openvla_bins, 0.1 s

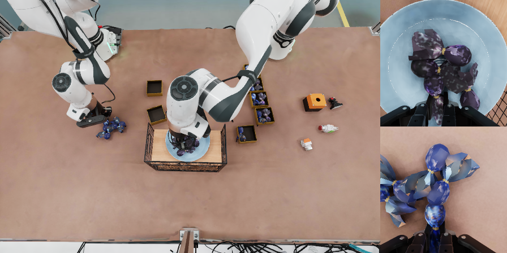R -449 -42 1007, 2 35 94, -96 28 -8, 16. L -49 62 783, -9 46 89, 28 86 -42, 18. Camera 934, -2 -35 -94

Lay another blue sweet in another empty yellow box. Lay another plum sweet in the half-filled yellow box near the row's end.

128 128 128 128 128 128 0 128 128 128 128 128 128 0
